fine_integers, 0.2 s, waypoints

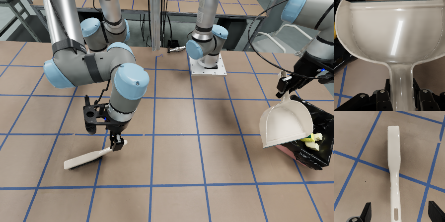R 633 -159 180, 15 -40 -91, -93 -36 0, 79. L 474 534 271, 14 3 -99, 22 -98 0, 30. Camera 814 24 705, -50 6 -86, 2 100 6
63284,-15863,17968,23482,-16094,5183,7853,47381,53358,27100,-30971,-3380,-2255,2973

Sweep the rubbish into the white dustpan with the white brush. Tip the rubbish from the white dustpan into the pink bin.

63327,-15862,18048,23441,-16186,5177,7883,47201,42651,19068,-31207,3593,-4400,0
